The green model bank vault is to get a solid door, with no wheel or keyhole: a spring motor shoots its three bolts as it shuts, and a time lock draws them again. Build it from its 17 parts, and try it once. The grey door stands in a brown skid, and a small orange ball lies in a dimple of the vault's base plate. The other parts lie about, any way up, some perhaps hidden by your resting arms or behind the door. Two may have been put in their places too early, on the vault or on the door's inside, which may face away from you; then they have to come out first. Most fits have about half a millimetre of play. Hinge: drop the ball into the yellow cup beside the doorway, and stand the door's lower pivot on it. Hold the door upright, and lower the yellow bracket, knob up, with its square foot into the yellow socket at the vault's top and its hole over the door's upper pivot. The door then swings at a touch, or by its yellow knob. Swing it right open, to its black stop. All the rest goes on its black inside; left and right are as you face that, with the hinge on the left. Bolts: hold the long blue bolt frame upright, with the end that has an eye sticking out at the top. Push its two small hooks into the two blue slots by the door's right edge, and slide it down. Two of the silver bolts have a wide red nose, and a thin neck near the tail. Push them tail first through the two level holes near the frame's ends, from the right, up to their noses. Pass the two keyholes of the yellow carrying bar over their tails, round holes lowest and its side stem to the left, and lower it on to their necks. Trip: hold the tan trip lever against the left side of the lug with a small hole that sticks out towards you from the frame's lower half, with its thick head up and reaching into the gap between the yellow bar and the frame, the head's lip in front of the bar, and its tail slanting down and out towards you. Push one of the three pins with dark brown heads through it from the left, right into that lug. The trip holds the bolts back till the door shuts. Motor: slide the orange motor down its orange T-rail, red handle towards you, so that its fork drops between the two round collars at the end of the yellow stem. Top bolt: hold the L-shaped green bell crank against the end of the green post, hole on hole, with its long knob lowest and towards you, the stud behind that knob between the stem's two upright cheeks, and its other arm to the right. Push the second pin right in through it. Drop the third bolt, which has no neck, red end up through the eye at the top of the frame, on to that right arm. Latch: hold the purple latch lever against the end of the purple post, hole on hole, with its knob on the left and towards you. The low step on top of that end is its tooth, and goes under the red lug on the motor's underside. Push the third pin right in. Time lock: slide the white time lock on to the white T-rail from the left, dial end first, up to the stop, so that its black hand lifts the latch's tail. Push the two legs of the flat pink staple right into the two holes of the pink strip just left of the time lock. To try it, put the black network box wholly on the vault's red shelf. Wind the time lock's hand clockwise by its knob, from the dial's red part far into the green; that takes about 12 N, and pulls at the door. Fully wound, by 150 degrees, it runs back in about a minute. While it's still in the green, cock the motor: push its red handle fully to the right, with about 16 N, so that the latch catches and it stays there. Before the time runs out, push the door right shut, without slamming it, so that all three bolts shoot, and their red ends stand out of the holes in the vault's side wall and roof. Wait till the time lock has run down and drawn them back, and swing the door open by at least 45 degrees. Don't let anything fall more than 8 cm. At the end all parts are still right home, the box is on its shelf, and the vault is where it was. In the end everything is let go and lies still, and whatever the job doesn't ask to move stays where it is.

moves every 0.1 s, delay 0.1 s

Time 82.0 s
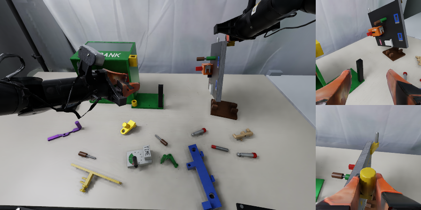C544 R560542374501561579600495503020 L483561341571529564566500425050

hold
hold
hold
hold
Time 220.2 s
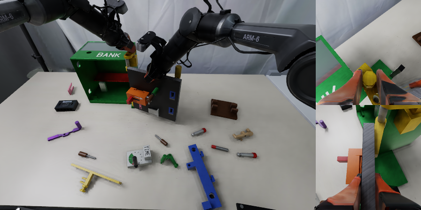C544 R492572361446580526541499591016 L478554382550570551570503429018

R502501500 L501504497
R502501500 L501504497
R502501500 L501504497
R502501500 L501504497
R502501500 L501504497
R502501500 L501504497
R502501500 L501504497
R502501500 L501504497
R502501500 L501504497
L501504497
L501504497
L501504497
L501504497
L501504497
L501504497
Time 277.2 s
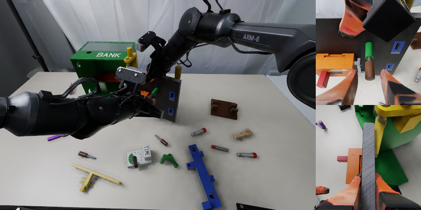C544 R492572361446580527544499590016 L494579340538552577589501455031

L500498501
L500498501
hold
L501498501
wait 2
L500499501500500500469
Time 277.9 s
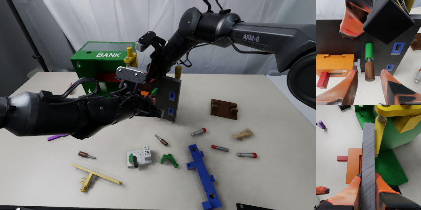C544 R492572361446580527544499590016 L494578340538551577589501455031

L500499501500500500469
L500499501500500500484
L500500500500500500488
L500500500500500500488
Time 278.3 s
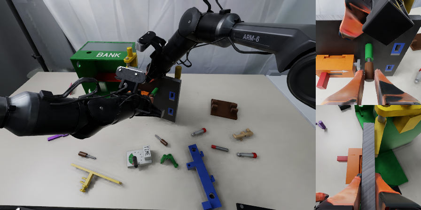C544 R492572361446580527544499590016 L494578340538551577589501455013

L500499500500500500488
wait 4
L499500499
L499500498
L498500495
L496500494
L495500491
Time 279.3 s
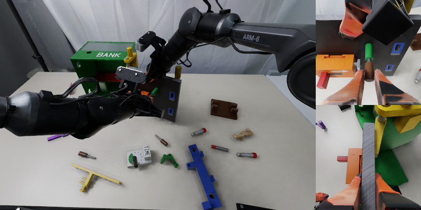C544 R492572361446580527544499590016 L494578340538551577589501455013

L494500489
L493501488
L492501487
L492501486
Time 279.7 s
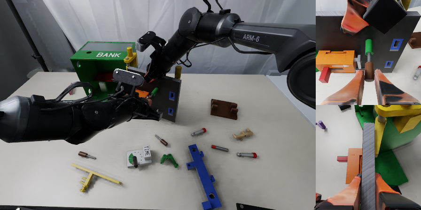C544 R492572361446580527544499590016 L492578337538551577589501455013

L492501486
L494501489
L494501490
L494500491
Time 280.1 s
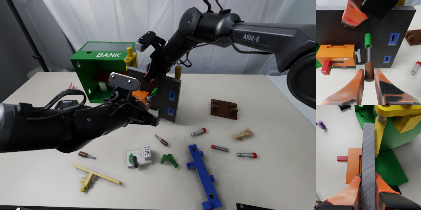C544 R492572361446580527544499590016 L491578333538552577589501455013

L493500491
L494500494
L494500495
L494500494
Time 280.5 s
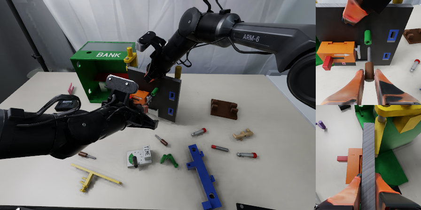C544 R492572361446580527544499590016 L490579331538552577589500455013

L495500495
L496500497
L497500498
L497499498
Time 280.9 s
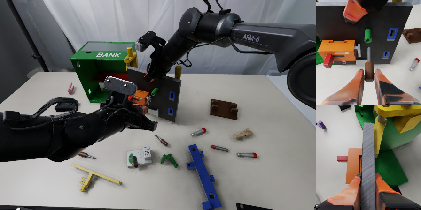C544 R492572361446580527544499590016 L490579330538552577589500455013

L496500499
L496500499
L496500499
L497499499
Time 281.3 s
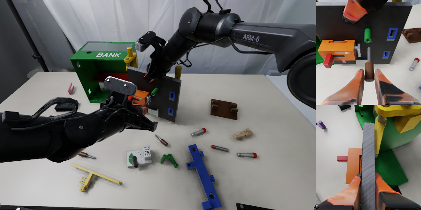C544 R492572361446580527544499590016 L490579330538552577589500455013

L497499499
L497500499
L497499499
L497499499
L497499499
L485507496497494497490
L473514492494488494490
L465520494493482492490
L464521498494478492490
L465520504496477493490
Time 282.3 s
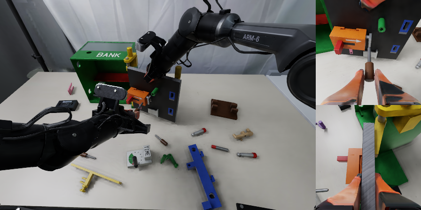C544 R492572361446580527544499590016 L481584328529554579595493470013

L465520507497477495490
L465523508498477496490
L465524508499476498490
L464525509500476499490
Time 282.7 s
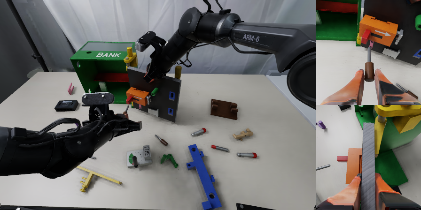C544 R492572361446580527544499590016 L471590331512555582599487494013

L464526509501476501490
L464528508502476503490
L464529507503476505490
L466531507504478507490
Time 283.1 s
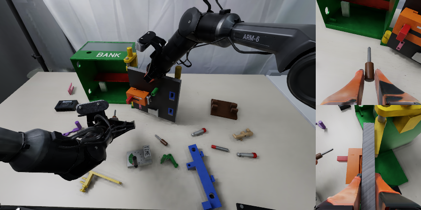C544 R492572361446580527544499590016 L460600334488555583598491520013

L470529506504481508490
L477522504504486506490
L484519502503491505490
L488518502503493504490
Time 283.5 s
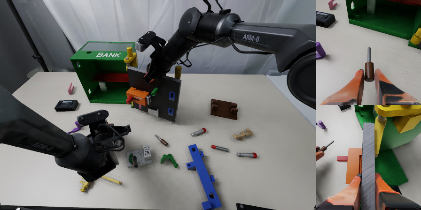C544 R492572361446580527544499590016 L453609335470551580593498536013

L490518501503495503490
L493512501502497502490
L496510501
L499508501
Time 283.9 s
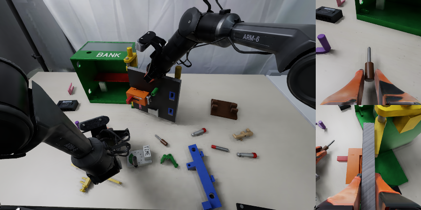C544 R492572361446580527544499590016 L450614335464550579591501541013

L499508501
L499506501
L500505501
L500506501
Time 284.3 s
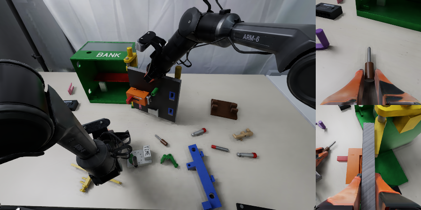C544 R492572361446580527544499590016 L450617335464550579591501541013

L500507501
L500504501
L500503500
L500503499
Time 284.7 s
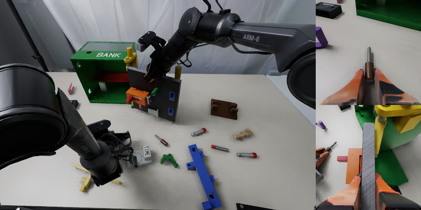C544 R492572361446580527544499590016 L450618336464548580591500541013

L500503499
L500503499
L500503499
L500503499
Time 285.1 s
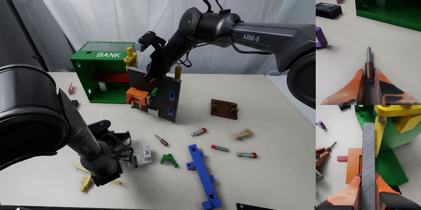C544 R492572361446580527544499590016 L450618336464548580591500541013

L499502498
L499502498
L499502498
L499502498
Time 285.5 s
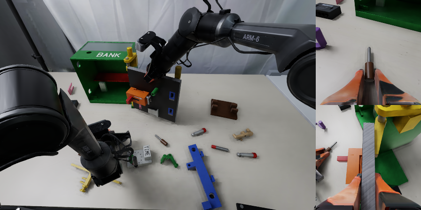C544 R492572361446580527544499590016 L450618336464547581591500541013

L499502498
L499502498
L500502499
R502500502500497500490 L500502499
R504500504500496500490 L500502499
R505499505500492500490 L500502499
R506500506500490500490 L500502499
R506500507500489499490 L500502499
R506500507500489499490 L500502499
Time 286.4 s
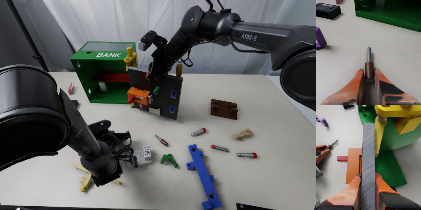C544 R493572362444580522536499593016 L450618336464547581591500541013

R505504503499492499490 L500502499
R505509499498495498490
R503513496496497498490
R502516493495497497490
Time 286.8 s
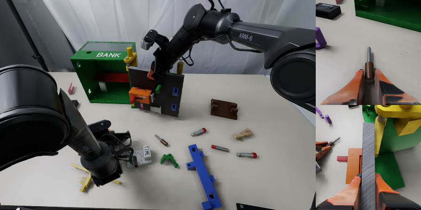C544 R494572364443580518530499595016 L450618336464547581591500541013

R503515494495497497490
R503515494496497497521
R502515494496497497521
R503515493495497497516
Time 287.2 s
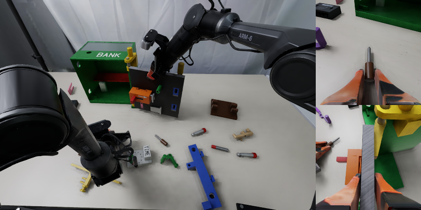C544 R494571366442579521529495596034 L450618336464547581591500541013

R504518487491498497500
R504521485489498496500
R504522485489498496500
R504522485489498496500
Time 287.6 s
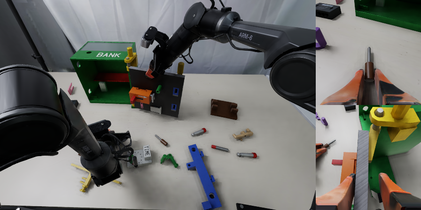C544 R493570366442578523529494596035 L450618336464547581591500541013

R504519485490498497500
R504516486490499497500
R504515486491499497500
R504513487491499498500
R503512487492499498500
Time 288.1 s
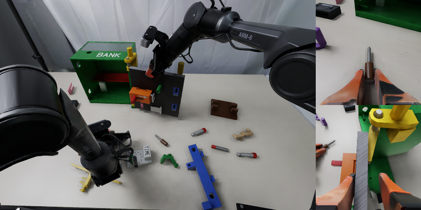C544 R493570367442578523529493595035 L450618336464547581591500541013

R503511487492499498500
R504510488492499498500
R505509488492499498500
R505510487492499498500
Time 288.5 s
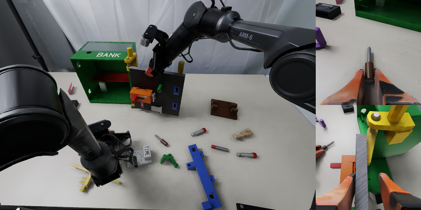C544 R493569368441577525529492595035 L450618336464547581591500541013

R506512487491499498500
R506513486491499498500
R506515486490499498500
R506515486490499497500
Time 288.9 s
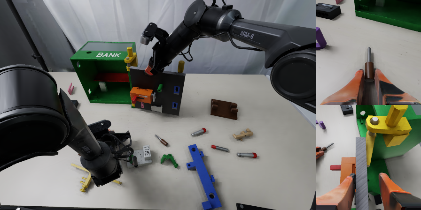C544 R493567368441576526530491595035 L450618336464547581591500541013

R506516486490499497500
R507516486490499497500
R507517486490499497500
R507517486490499497500
R507517486490499497500
R507517486490499497500
R507517486490499497500
R506516486491499497500
R505512489492499497500
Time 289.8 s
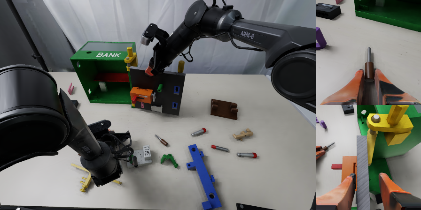C544 R494569366441578523529494596035 L450618336464547581591500541013

R502507493495499498500
R502505495497500499500
R502504497
R501504497
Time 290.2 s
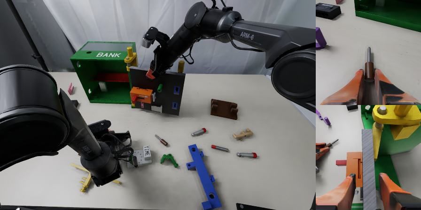C544 R494570365442579520529497596035 L450618336464547581591500541013

R501503498
R501503498
R501503498
R501503498
R501503498
R501503498
R501502498
R501502498
R501501499
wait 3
R502501502
R503501504499500501500
R503500507
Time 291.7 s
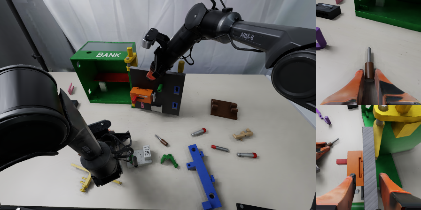C544 R495571365442579520529498596035 L450618336464547581591500540013

R503500508499499502500
R501501508
R501502507499499502500
R501503507
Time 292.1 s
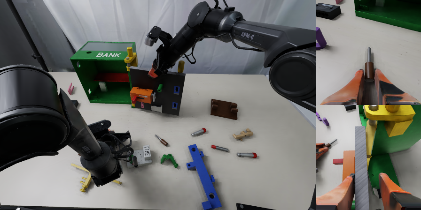C544 R496570367441578519530499595035 L450618336464547581591500540013

R501502507500499502500
R501502507
R501502507
R500502506500499502500
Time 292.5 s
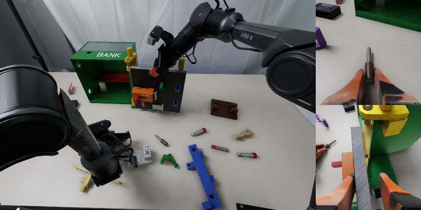C544 R497570369440577519530500595035 L450618336464547581591500540013

R500502505
R500502505
R499502505
R499502504
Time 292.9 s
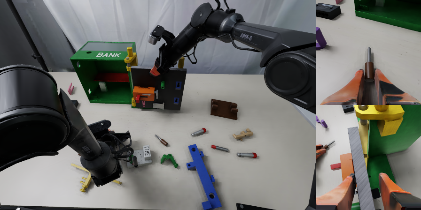C544 R497571370439577519530500595035 L450618336464547581591500540013

R499502503
R499502502
R499502502
R499502501
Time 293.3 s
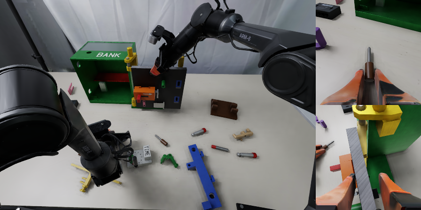C544 R497571371439577519530500595035 L450618336464547581591500540013

R499502501
R500501502
R500501501
R499501501
R499501502
R500501502
R500501501
R500501501
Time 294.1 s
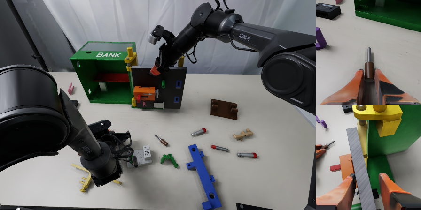C544 R497571371439577519530500596035 L450618336464547581591500540013

R500501502
R500502502
R507493495 L500500500500500500518
R514484490 L500500500500500500518
R522475490502502500540 L500499500501500500513
R500500500500500500540 L500500500500500500500
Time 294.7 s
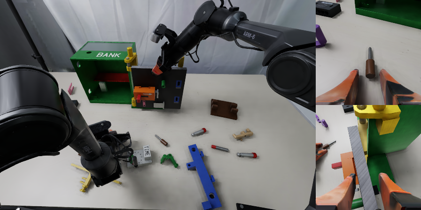C544 R501567369439576520531500595049 L450619336464548580591500541029

R500500500500500500540
R498504499499500500531
R499501499500500500518
R498501498500499500506
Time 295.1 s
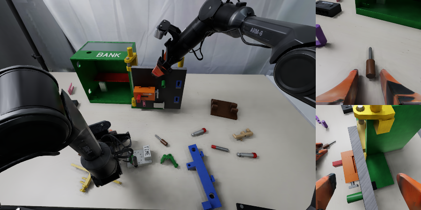C544 R501567370439576520531500595096 L450619336464548580591500541030

R498500498
R498500498
R498500498
R498501498
R498500498
R498500498
R498500498
R498500498
R498501498
R498500498
R499500498
R499501498
R498500498
R499500499
hold
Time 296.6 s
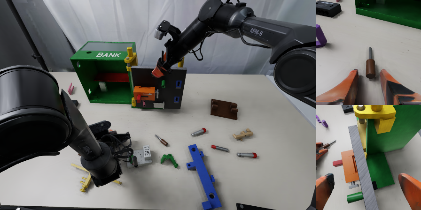C544 R501567370439576520531500595099 L450619336464548580591500541030

R498499499
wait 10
L500500500500500500540
L500500500500500500540
L501499500500500500540
L501499500500500499537
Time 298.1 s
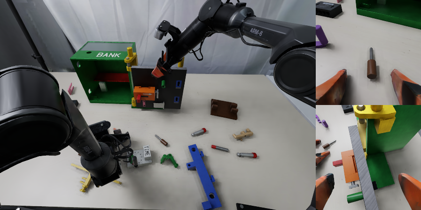C544 R501567370439576520531500595099 L449619336464548580591501541076

L502499501500500499524
L502500501500501499509
L502499501
L502499501
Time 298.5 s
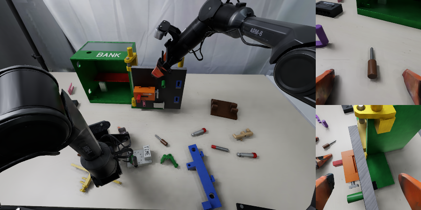C544 R501567370439576520531500595099 L449619336464548580591500541099

L502499501
L503499501
L503499501
L503499501
L502499501
L502499501
L503499501
L503499501
L503499501
L502499501
L502499501
L502499501
L503499501
L503499501
L503499501
L502499501
L502499501
L502499501
L502499501
L502499501
L502499501
L502499501
L503499501
L502499501
L502499500
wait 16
R499481513506504503500 L507485499502501493500
R498462525512507506500 L513469498503503485500
